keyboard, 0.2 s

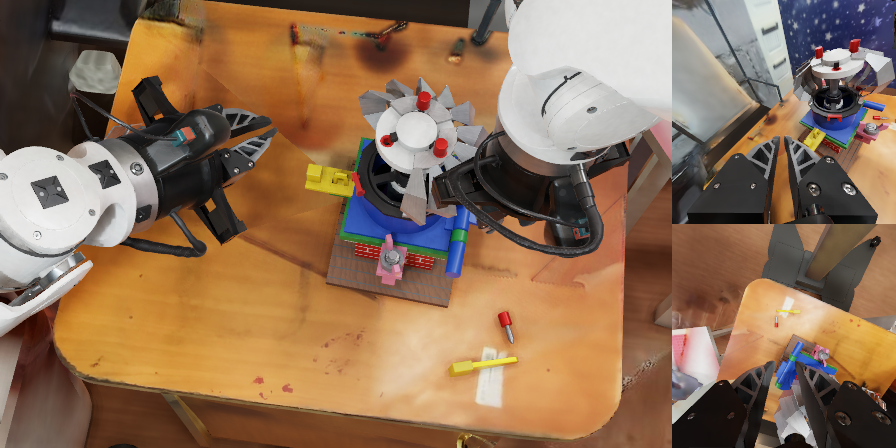R 144 715 313, 0 100 0, -97 0 -25, 28. L -68 740 402, 62 54 57, 50 29 -82, 6. Camera 924, 0 92 39, 100 0 0

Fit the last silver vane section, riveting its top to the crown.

R> d3 f11 s3 L> a5 f3 w1 k1 q2 j1 x1
